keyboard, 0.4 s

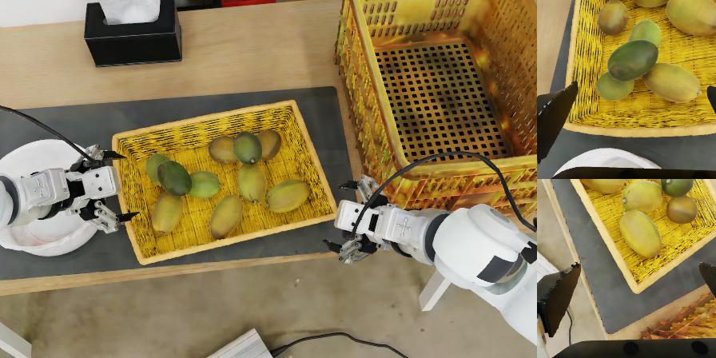R 107 839 380, -50 72 48, 27 -40 88, 95. L -236 831 429, 48 74 47, 24 40 -88, 96. Camera 1003, 0 88 47, 100 0 0

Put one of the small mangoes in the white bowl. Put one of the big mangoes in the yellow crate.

R> a21 f6 w24 k6 q10 l11 x6 L> d1 f17 w33 k3 e12 j14 x1
